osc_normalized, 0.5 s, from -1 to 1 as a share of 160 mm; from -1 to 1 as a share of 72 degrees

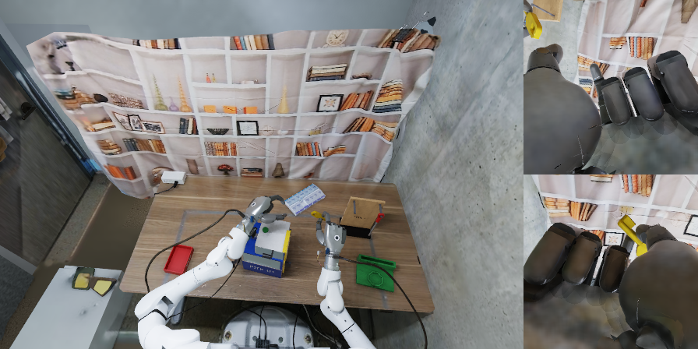R 571 -213 312, 93 14 -35, -36 57 -74, 5, tips -47 -149 232, -47 -162 232, -21 -135 138, -1 -137 134, 13 -143 127. L 565 -45 370, 23 -77 -59, 97 17 15, 41, tips -65 141 219, -67 192 220, -33 154 123, -15 157 118, 1 164 112. Camera -62 9 1343, 64 3 -77, 4 -100 -1

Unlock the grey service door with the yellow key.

[-0.042, 0.335, 0.203, -0.212, 0.028, 0.004, 1.00, 0.000, 0.000, 0.000, 0.000, 0.000, 0.000, 0.000, 0.000, 0.000, 0.000, 0.000, 0.000, 0.000, 0.000, 0.000, -0.034, -0.091, 0.040, 0.027, -0.017, -0.001, 0.21, 0.000, 0.000, 0.000, 0.000, 0.000, 0.000, 0.000, 0.000, 0.000, 0.000, 0.000, 0.000, 0.000, 0.000, 0.000]
